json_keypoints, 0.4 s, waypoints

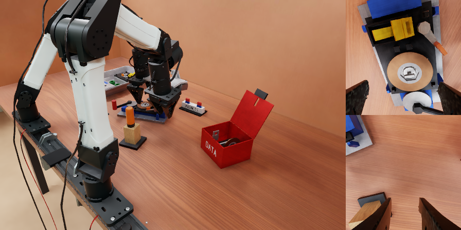R 308 -153 114, 20 6 -98, 12 -99 -4, 34. L 381 46 79, 5 -3 -100, -97 -24 -5, 79. Camera -183 -695 521, 60 62 -50, 72 -70 0
{"right": {"points": [284.9, -160.1, 231.2, 305.1, -126.2, 114.6, 311.6, -180.0, 112.7]}, "left": {"points": [374.3, 49.1, 198.8, 332.7, 34.0, 76.7, 429.0, 58.2, 81.4]}}

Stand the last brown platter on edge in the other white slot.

{"right": {"points": [285.1, -159.9, 231.0, 305.4, -126.4, 114.5, 311.8, -179.8, 112.6]}, "left": {"points": [375.2, 43.4, 169.9, 325.9, 33.0, 50.0, 423.6, 55.6, 49.8]}}
